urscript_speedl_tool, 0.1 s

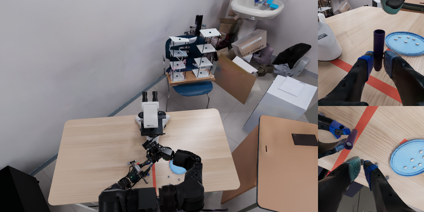R -51 1150 377, -1 100 0, 78 1 62, 8. L -80 1207 372, 79 0 61, 61 0 -79, 13. Camera 1285, -2 83 56, 100 2 0

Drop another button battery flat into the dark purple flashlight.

speedl(in_tool([0.014, -0.035, 0.013, 0.00, 0.00, 0.00]), a=5) # right
rq_move(247) # right
speedl(in_tool([0.000, 0.000, 0.000, 0.00, 0.00, 0.00]), a=5) # left
rq_move(255) # left
